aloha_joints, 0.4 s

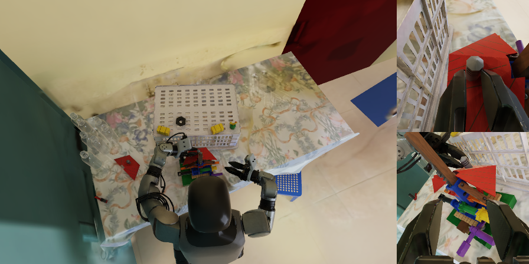R joints -14 -16 -25 -25 21 65 70, 250 -109 182, 49 84 -22, 62 -52 -59, 40. L joints -58 39 -34 29 -23 12 -67, 336 32 151, 8 -86 -51, -100 -9 0, 14. Camera -43 47 1163, 43 -3 -90, -6 -100 0
[-1.020, 0.673, -0.591, 0.501, -0.403, 0.205, -1.174, 0.18, -0.250, -0.280, -0.438, -0.434, 0.359, 1.137, 1.226, 0.49]

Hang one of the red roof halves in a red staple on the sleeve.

[-1.022, 0.659, -0.592, 0.545, -0.392, 0.166, -1.186, 0.00, -0.250, -0.280, -0.438, -0.434, 0.359, 1.137, 1.226, 0.49]
